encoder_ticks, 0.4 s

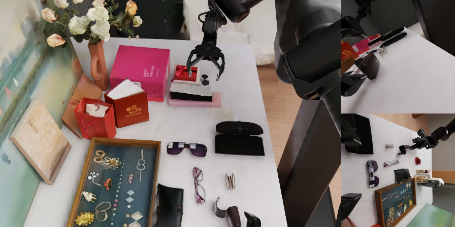R joints 24 -62 18 -129 -17 13 44, 246 -122 216, 5 80 -60, 100 -7 0, 90. L joints 48 56 -8 -82 -124 -7 64, 85 323 64, 19 -89 -42, 38 46 -80, 70. Camera 216 835 1035, 10 -68 -72, -99 -15 0
2320,1338,2249,580,1850,2200,2549,90,2592,2686,1956,1112,635,1971,2779,70

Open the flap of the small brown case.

2320,1338,2249,580,1850,2200,2549,90,2759,2777,2056,1030,723,2006,2764,70
